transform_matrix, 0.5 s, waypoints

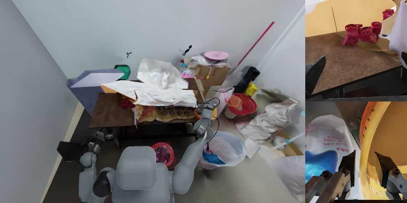R 621 -612 60, 9 -22 -97, 91 -38 17, 28. L 423 341 212, 95 -22 -24, -23 -97 -2, 100. Camera -77 -66 1216, 63 1 -78, 1 -100 -1
right matrix: 0.402 0.911 0.090 0.621 0.900 -0.375 -0.221 -0.612 -0.167 0.170 -0.971 0.060; gripper: 0.028
left matrix: 0.234 -0.228 0.945 0.423 -0.075 -0.973 -0.216 0.341 0.969 -0.020 -0.245 0.212; gripper: 0.100

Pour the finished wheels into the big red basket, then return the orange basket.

right matrix: 0.402 0.911 0.095 0.616 0.900 -0.374 -0.222 -0.597 -0.166 0.174 -0.971 0.126; gripper: 0.029
